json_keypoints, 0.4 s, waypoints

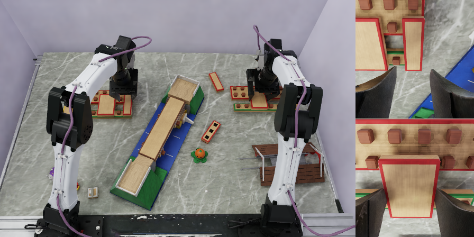R 480 -348 45, 25 0 -97, -1 -100 -1, 64. L 451 161 82, 26 -2 -97, -1 -100 2, 46. Camera -189 9 974, 52 -4 -85, -2 -100 3
{"right": {"points": [449.4, -347.9, 161.0, 480.2, -305.9, 45.1, 479.1, -389.5, 44.7]}, "left": {"points": [420.5, 163.5, 197.9, 451.1, 128.1, 82.6, 451.7, 193.8, 81.3]}}

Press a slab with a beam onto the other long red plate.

{"right": {"points": [450.1, -347.6, 159.8, 480.6, -326.2, 43.7, 480.0, -369.0, 43.6]}, "left": {"points": [420.5, 163.5, 197.9, 451.1, 127.9, 82.6, 451.7, 193.9, 81.4]}}
